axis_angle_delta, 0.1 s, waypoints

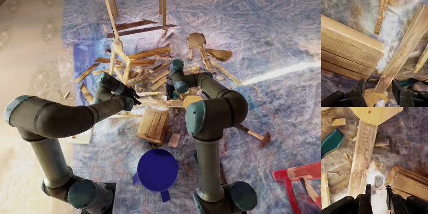R 650 -33 161, -3 17 -99, -99 -14 0, 26. L 592 167 210, 12 -54 -83, 97 23 -1, 49. Camera -97 -15 1152, 56 3 -83, 1 -100 -3

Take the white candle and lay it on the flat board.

right position: -2.9 4.4 0.6; rotation: 0.00 -0.04 -1.00 8.7; gripper: 0.1
left position: 2.7 -8.0 1.4; rotation: -0.09 -0.08 -0.99 13.0; gripper: 5.0
